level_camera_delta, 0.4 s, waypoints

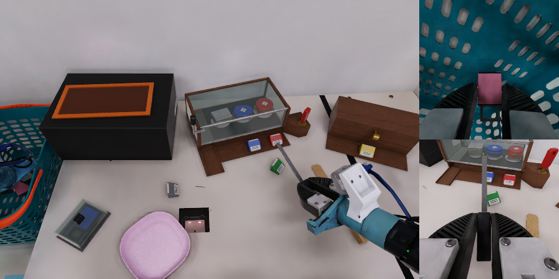R 216 532 299, -45 50 74, 86 0 51, 18. L -559 705 404, -23 91 33, -81 0 -58, 33. Camera 752, 0 77 63, 100 0 0

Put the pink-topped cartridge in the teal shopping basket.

R500500500501501500482 L497498500500500501467
